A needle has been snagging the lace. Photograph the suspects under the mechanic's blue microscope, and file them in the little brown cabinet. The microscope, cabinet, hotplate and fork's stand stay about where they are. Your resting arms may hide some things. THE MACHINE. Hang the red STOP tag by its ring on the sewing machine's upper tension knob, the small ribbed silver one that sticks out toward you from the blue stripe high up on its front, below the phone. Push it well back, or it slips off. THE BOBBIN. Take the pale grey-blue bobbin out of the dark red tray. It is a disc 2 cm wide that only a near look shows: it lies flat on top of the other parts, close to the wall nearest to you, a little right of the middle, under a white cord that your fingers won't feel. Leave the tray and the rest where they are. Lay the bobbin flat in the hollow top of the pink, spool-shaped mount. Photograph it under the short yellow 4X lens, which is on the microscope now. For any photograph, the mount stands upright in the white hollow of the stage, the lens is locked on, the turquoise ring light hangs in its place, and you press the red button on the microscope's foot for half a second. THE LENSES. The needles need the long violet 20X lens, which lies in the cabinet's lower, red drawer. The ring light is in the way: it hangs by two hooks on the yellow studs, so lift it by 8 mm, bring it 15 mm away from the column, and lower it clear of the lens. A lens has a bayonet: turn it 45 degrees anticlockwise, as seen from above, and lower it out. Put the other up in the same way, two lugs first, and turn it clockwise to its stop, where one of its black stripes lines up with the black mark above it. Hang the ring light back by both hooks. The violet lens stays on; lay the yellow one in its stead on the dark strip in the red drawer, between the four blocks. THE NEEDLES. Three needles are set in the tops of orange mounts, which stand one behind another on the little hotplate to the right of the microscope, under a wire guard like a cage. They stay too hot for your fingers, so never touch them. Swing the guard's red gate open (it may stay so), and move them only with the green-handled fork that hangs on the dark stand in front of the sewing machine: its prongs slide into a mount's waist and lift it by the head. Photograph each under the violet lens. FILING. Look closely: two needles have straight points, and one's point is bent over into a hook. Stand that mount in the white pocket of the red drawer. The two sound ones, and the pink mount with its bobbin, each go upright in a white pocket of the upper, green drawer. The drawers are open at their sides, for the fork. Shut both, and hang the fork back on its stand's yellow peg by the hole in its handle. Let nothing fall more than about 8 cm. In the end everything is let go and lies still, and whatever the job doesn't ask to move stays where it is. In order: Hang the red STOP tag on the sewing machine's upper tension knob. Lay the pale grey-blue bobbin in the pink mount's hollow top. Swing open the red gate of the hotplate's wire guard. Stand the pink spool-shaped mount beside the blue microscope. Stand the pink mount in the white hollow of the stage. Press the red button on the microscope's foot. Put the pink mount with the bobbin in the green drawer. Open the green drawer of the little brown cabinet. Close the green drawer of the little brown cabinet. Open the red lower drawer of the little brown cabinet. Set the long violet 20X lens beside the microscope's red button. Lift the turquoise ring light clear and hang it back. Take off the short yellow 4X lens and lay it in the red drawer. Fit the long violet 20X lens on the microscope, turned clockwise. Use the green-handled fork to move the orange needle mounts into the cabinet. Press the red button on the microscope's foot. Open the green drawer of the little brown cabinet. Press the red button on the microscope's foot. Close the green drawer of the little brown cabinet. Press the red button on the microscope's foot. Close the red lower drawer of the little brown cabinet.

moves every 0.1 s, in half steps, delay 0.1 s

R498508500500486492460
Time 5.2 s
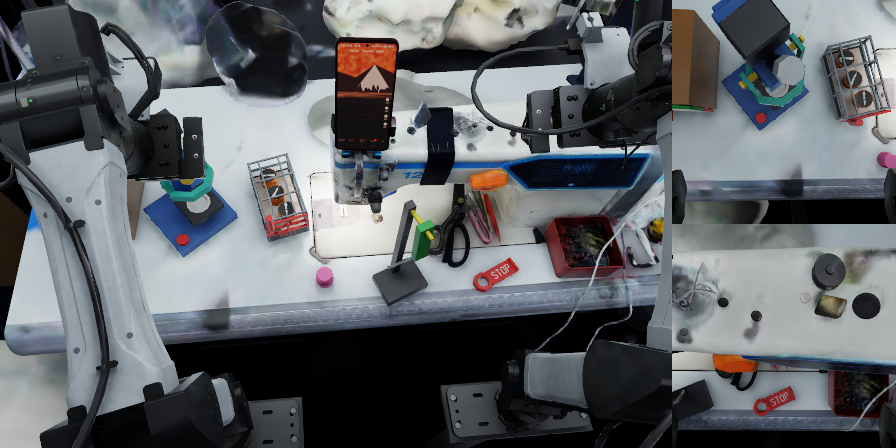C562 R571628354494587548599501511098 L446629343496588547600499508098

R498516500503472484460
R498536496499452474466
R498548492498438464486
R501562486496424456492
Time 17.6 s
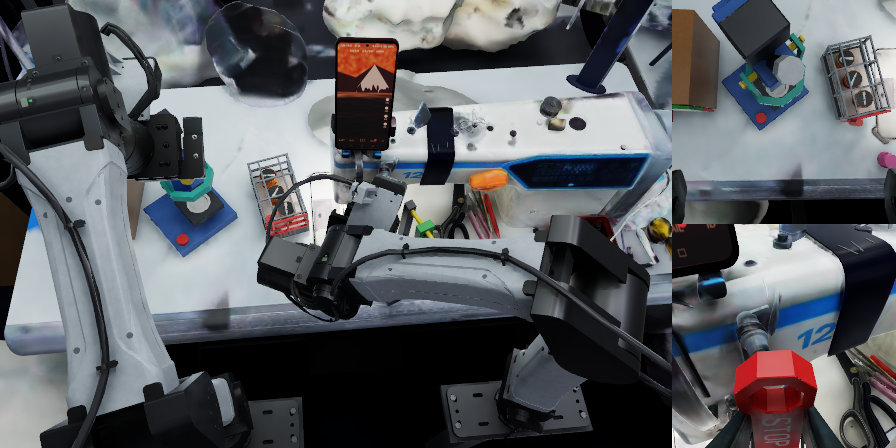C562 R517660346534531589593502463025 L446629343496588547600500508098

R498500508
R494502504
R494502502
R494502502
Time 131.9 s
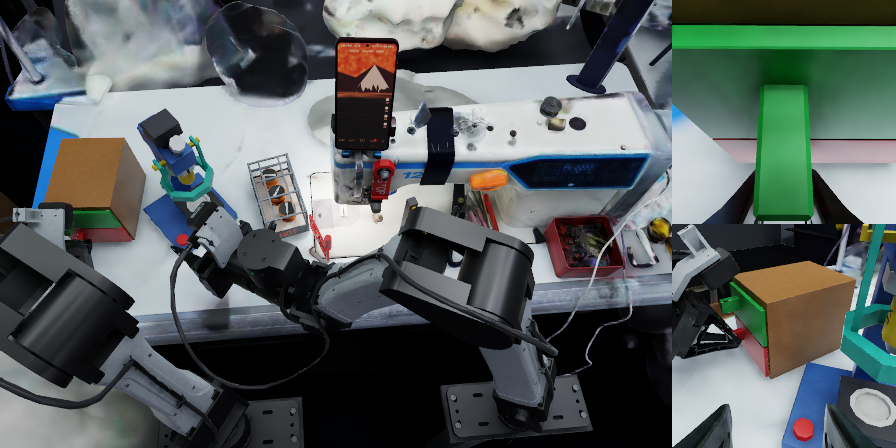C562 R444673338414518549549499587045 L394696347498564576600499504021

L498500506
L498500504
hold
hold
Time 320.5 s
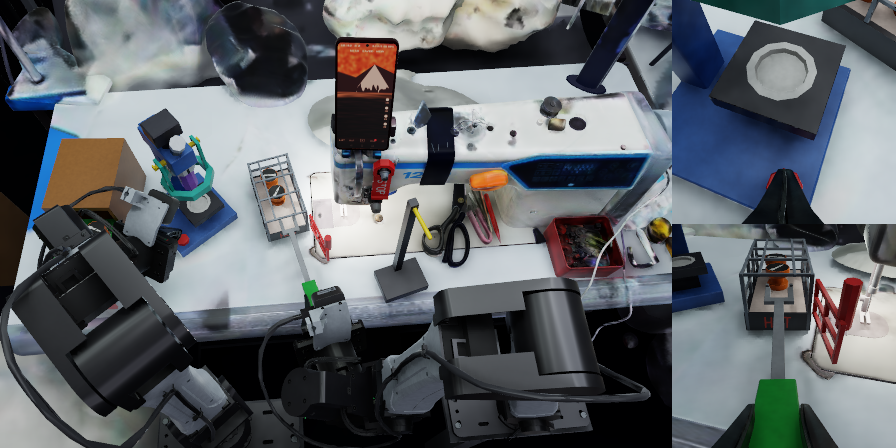C562 R492690322469526591595499533022 L435692350534564569590499456000

R482510531496492502490
R489512529496496500490
R489510518498494502490
R486504505498492504490
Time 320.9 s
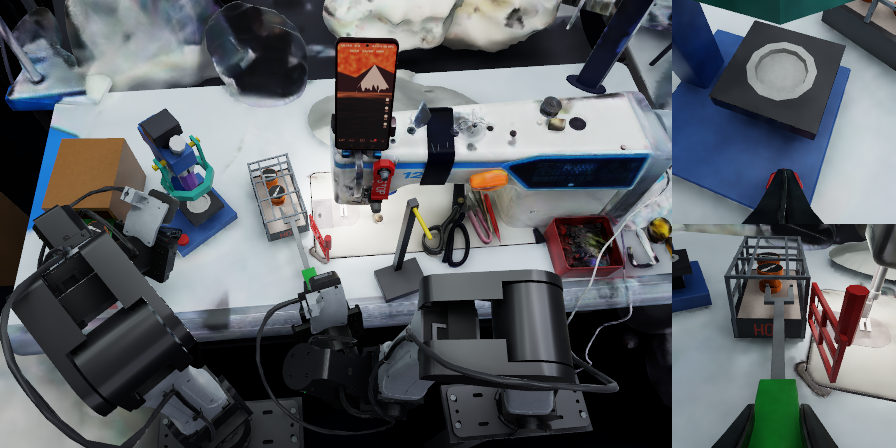C562 R492692328471527592595497531022 L435692350534564569590499456000

R484498497496492506490
R486498495496492506490
R488498495496494506490
R488498495496494506490
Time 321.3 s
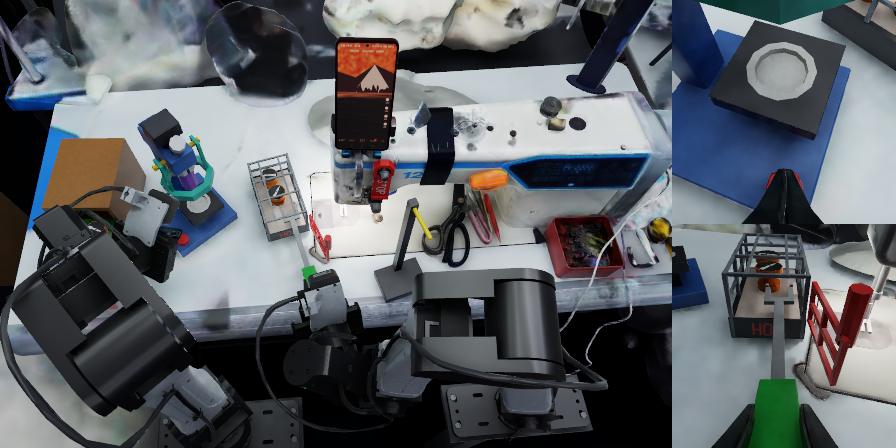C562 R492693328470527592595496532022 L435692350534564569590499456000

R490496498498494506490
R492496498498496506490
R494496500
hold
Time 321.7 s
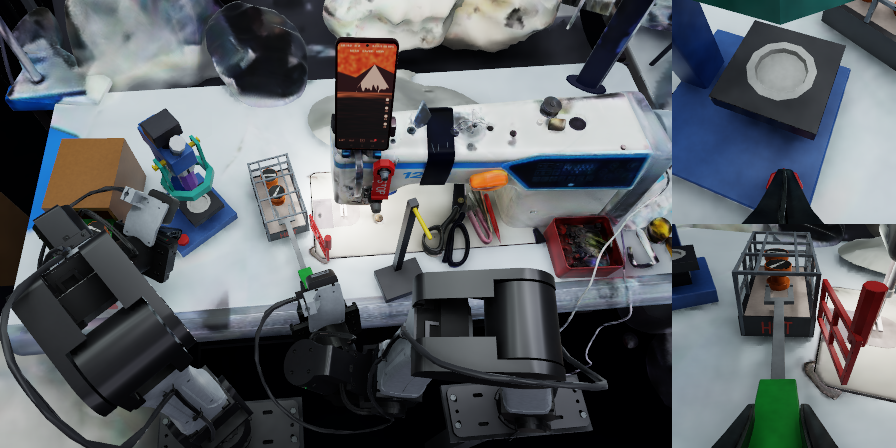C562 R490693328467527590594498534022 L435692350534564569590499456000

hold
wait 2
R500498504
R500496508
R500498508
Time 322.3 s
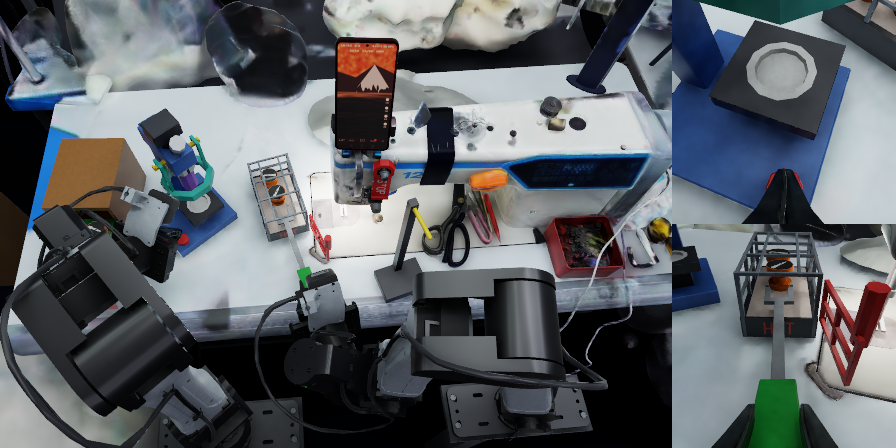C562 R490693328467527590594499534022 L435692350534564569590499456000

R498498504
hold
hold
hold
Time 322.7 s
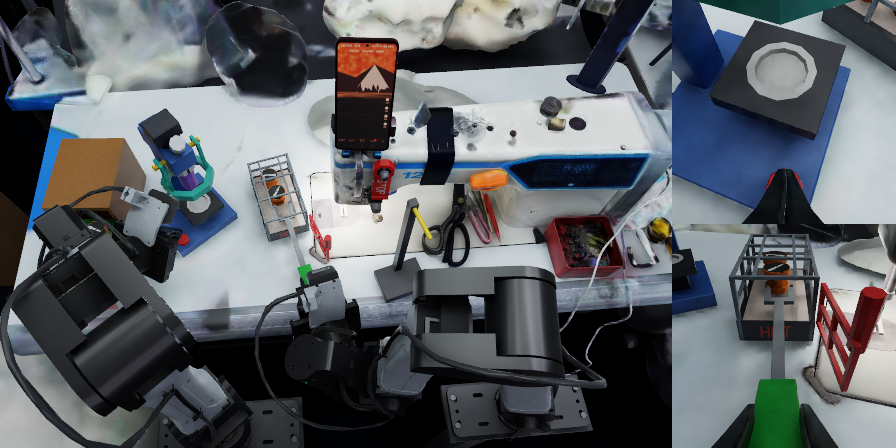C562 R490692329468527591594499534022 L435692350534564569590499456000

R496500502
R494500506
R494500506
R494500504
R494500500
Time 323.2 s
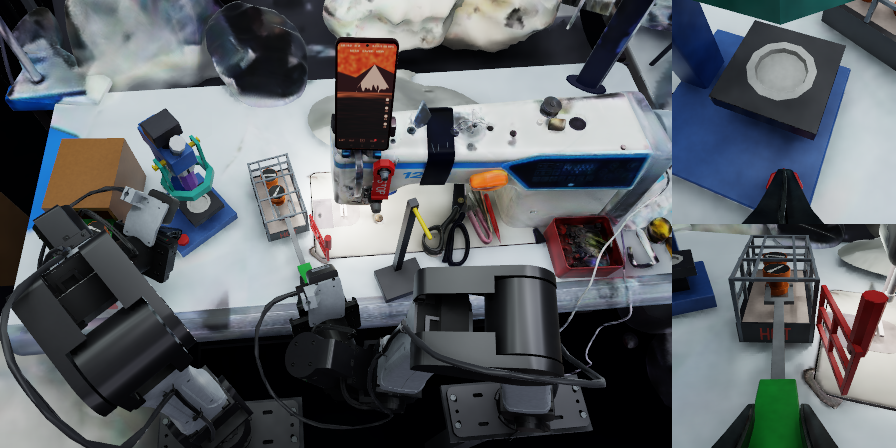C562 R490692329467527591594499534022 L435692350534564569590499456000

R494500500
R494500500
R494500500
R494500500
R496502500
hold
R500504500
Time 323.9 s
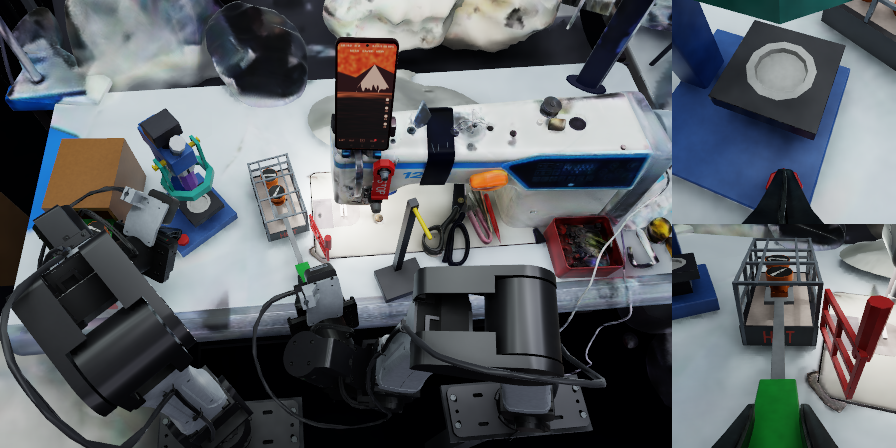C562 R489692330467527590594500534022 L435692350534564569590499456000

R500504500
R500504500
R500504500
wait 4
R500502504
R498502508
R498502506
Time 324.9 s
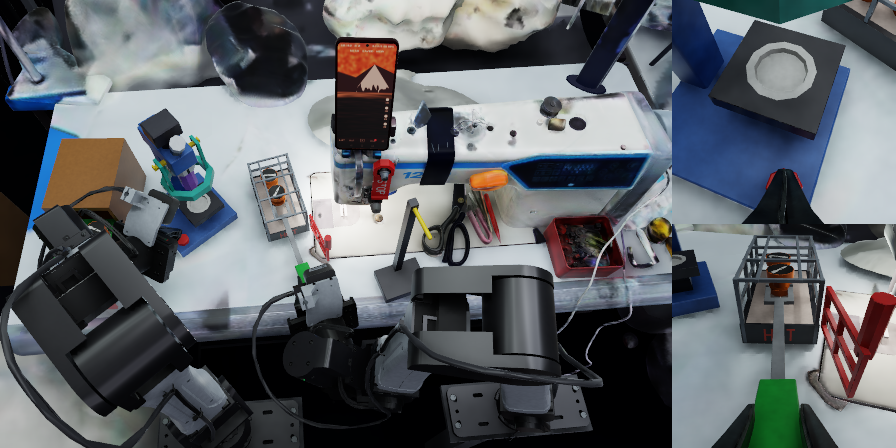C562 R489692330467527590594499535022 L435692350534564569590499456000

R498498506
R498496502
R500496502
R500496502
R500496502
R500496502
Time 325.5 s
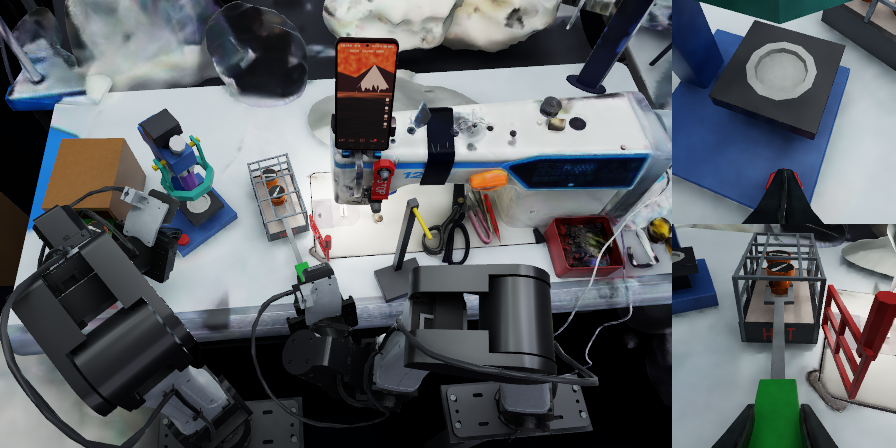C562 R489693330467528590594498535022 L435692350534564569590499456000

hold
hold
hold
hold
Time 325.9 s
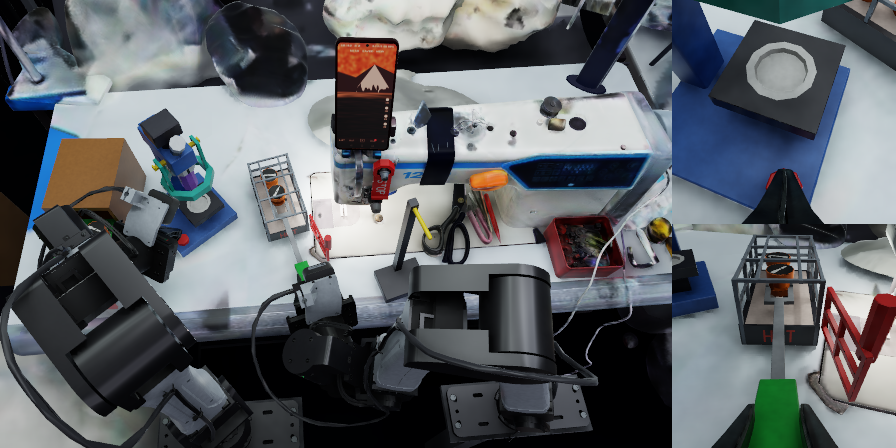C562 R489693330467527590594499534022 L435692350534564569590499456000

R500500504
R498500508
R498500508
R498500504
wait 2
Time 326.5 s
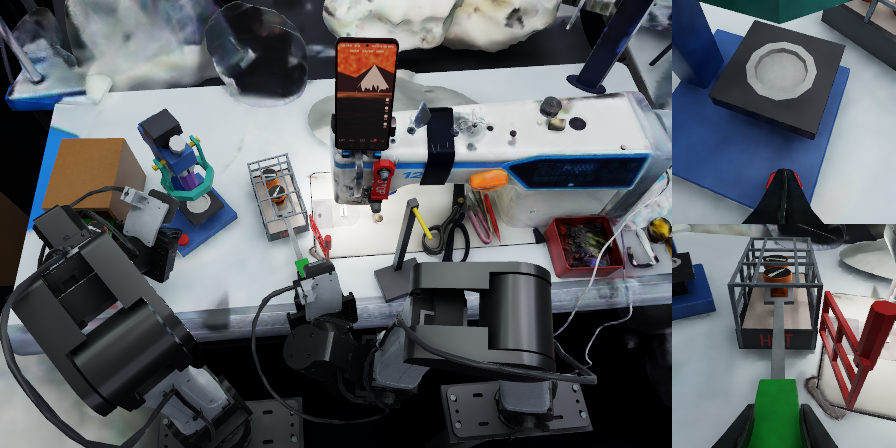C562 R489692332467527591594499534022 L435692350534564569590499456000

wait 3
R498502502
R496502506
R496502506
R498500504
hold
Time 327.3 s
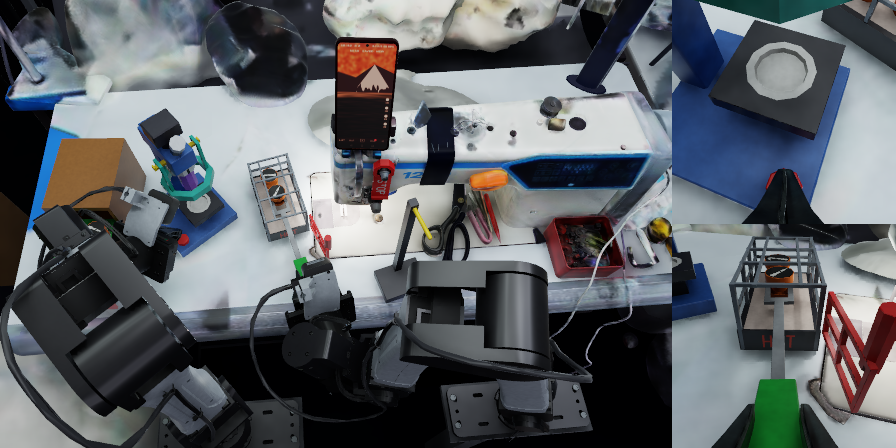C562 R488693332467527590594499534022 L435692350534564569590499456000

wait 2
R500500504
R500500508
R500500508
R500500504
R498500502
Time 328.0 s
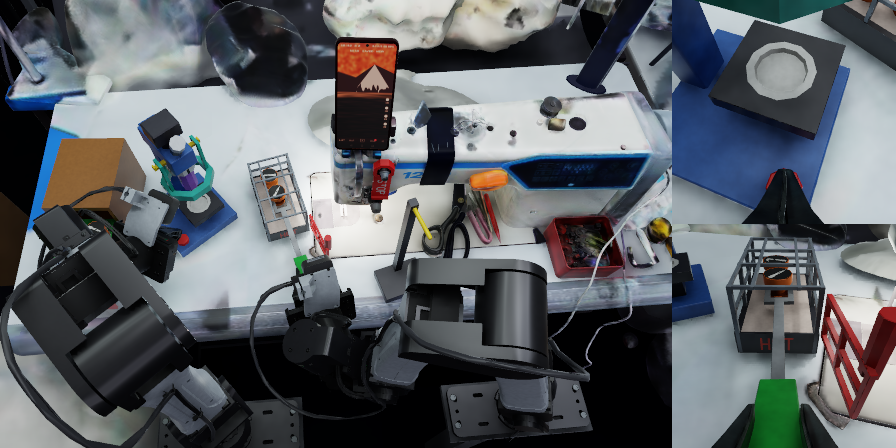C562 R488693333467527590594499534022 L435692350534564569590499456000

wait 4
R498500504
R498500508
R498500506
hold
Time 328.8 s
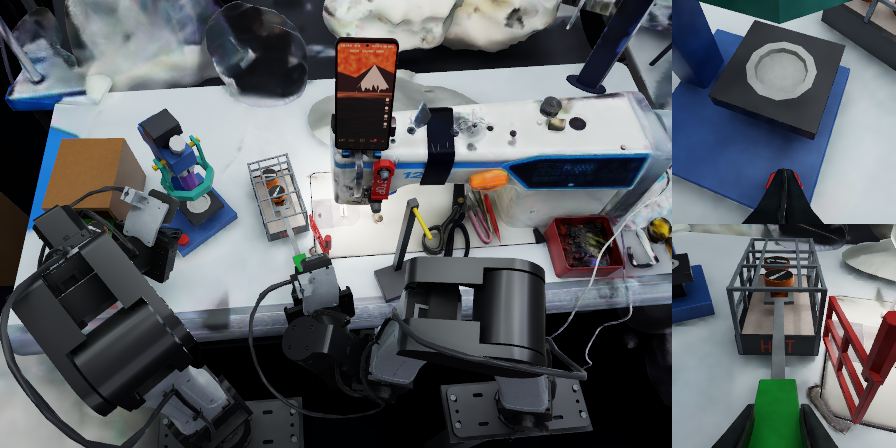C562 R488693334467527590594499534022 L435692350534564569590499456000

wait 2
R498500502
R496500506
R498500506
R500500504
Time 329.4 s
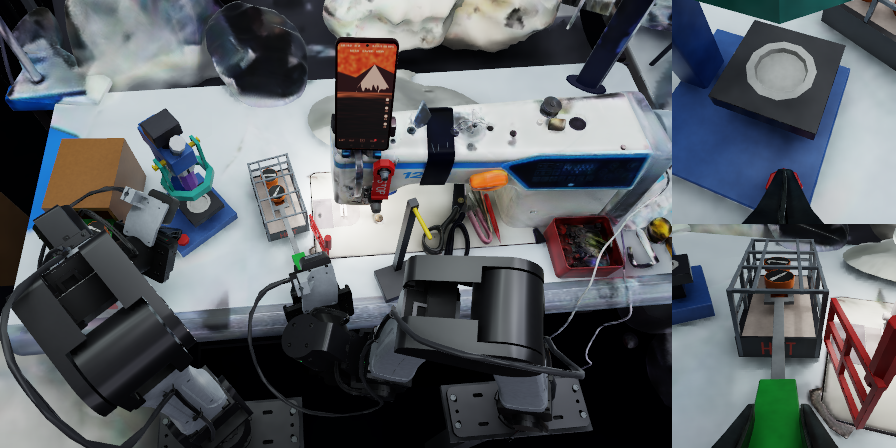C562 R487693335467527590594499534022 L435692350534564569590499456000

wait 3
R500500504
R498500508
R498500508
R498500506
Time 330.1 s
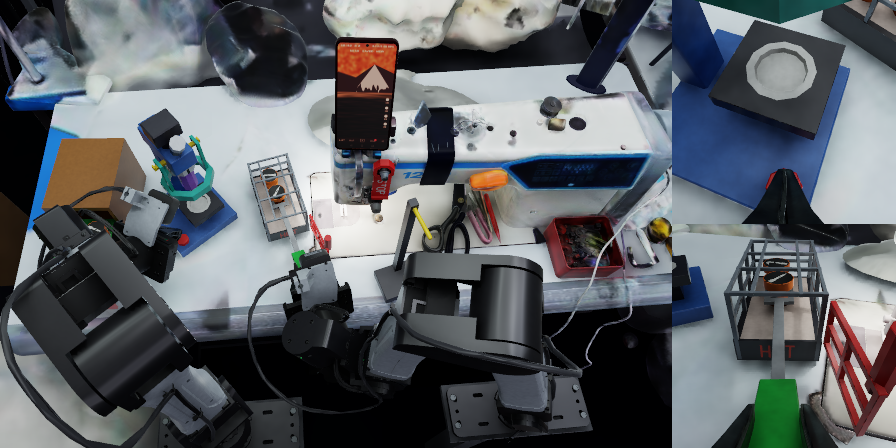C562 R487693336467528590594499534022 L435692350534564569590499456000

hold
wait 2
R498500504
R496500508
R496500506
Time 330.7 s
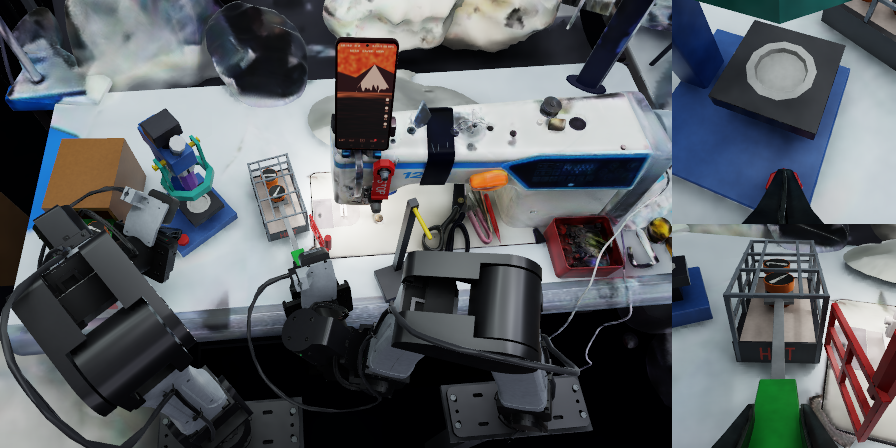C562 R487693336467528590594499534022 L435692350534564569590499456000

R498498504
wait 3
R500494500
R504490500500500498490
R502480500
R502472500500500502490
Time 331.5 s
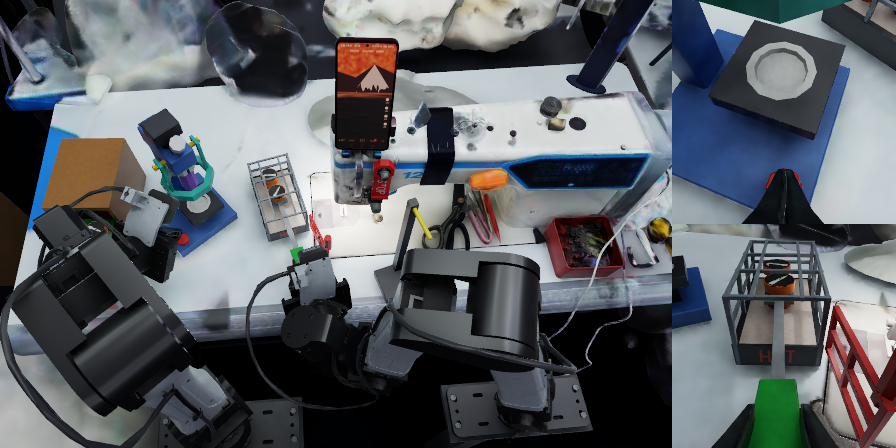C562 R487693337467528590594498534022 L435692350534564569590499456000

R500474500
R500482500
R502490500
R502492500
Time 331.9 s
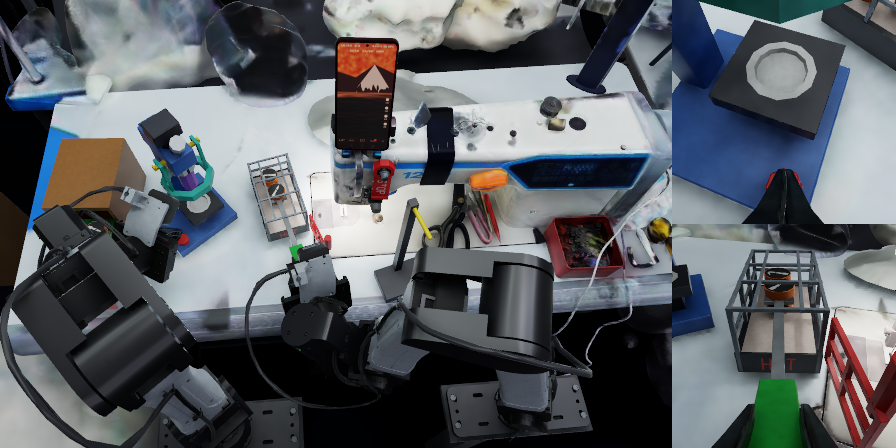C562 R487691337467527590594499535022 L435692350534564569590499456000

R502490500
R500490500
R500492500
hold
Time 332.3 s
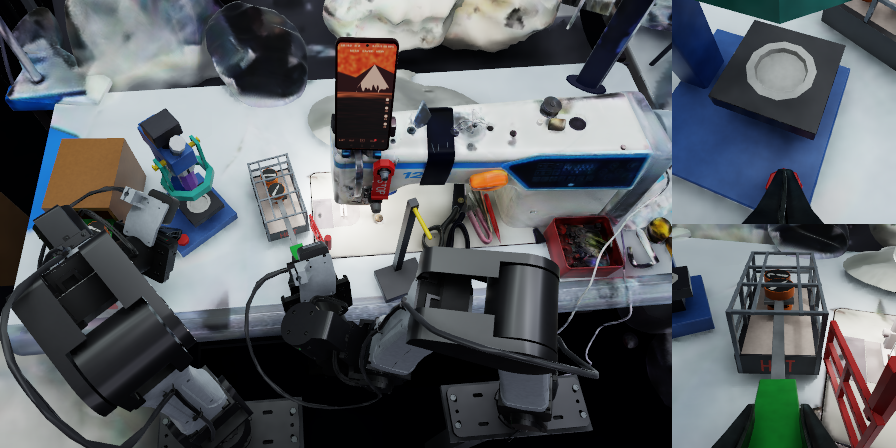C562 R487689337467528590594499535022 L435692350534564569590499456000

hold
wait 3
R500498496
R500498492
R500498492
